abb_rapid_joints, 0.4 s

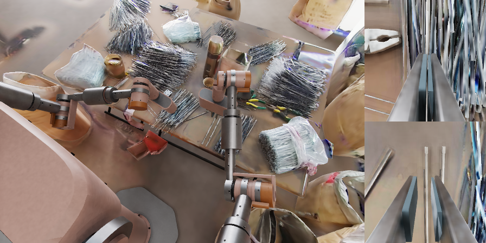R joints 153 -95 -123 -52 25 99 24, 592 -124 45, 19 2 -98, 10 -100 0, 12. L joints -118 -99 151 -89 -1 99 -59, 514 77 38, 37 -2 -93, -5 -100 0, 0. Camera 101 -276 837, 42 28 -86, 56 -83 0
T_ROB_R: MoveAbsJ [153.2,-94.9,-123.3,-51.7,24.5,99.0,23.7], vmax, fine, tool0;
T_ROB_R: g_MoveTo 11.9;
T_ROB_L: MoveAbsJ [-117.9,-99.1,151.1,-89.3,-1.3,99.2,-58.8], vmax, fine, tool0;
T_ROB_L: g_MoveTo 0.4;

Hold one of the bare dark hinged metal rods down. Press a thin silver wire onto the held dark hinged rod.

T_ROB_R: MoveAbsJ [152.3,-95.1,-123.9,-49.6,24.4,96.6,23.4], vmax, fine, tool0;
T_ROB_R: g_MoveTo 11.3;
T_ROB_L: MoveAbsJ [-117.1,-98.7,151.1,-89.0,-0.8,97.9,-59.0], vmax, fine, tool0;
T_ROB_L: g_MoveTo 0.0;
